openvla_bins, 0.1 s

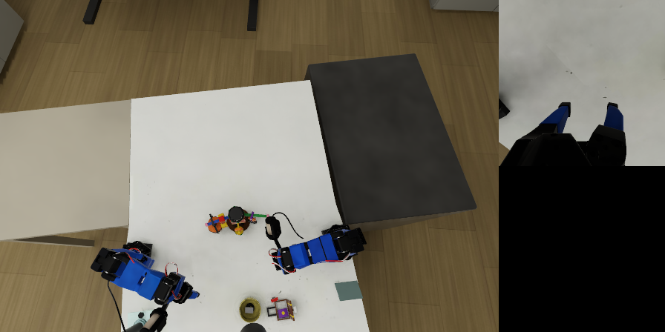R 90 282 801, 2 33 94, 95 -29 8, 13. L -175 336 734, 5 35 94, 86 47 -22, 45. Camera 894, -1 -33 -94

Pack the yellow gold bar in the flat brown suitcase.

128 128 128 128 128 128 0 128 128 128 128 128 128 102
